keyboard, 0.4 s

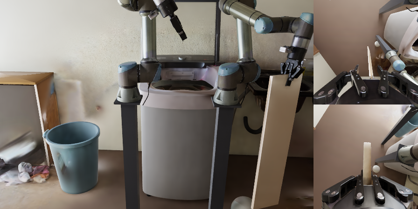R 635 376 1266, -19 98 -6, -27 1 96, 21. L 120 153 1218, 52 86 -4, 8 0 100, 66. Camera 600, 0 36 93, 100 0 0

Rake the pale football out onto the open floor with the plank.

R> a30 r13 s16 q1 j1 x21
